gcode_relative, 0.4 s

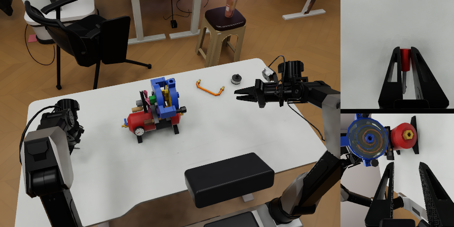R 372 -269 183, 52 74 -43, -13 -43 -89, 30. L 417 384 42, 21 43 -88, 93 -35 5, 12. Camera -51 109 805, 55 -16 -82, -27 -96 0

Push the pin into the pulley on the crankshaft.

T1 G91 G1 X22.9 Y-5.0 Z-10.8 A2.4 B12.8 C-8.0 S28.4
T2 G91 G1 X40.1 Y-38.2 Z4.8 A-10.1 B-8.0 C-3.4 S0.0
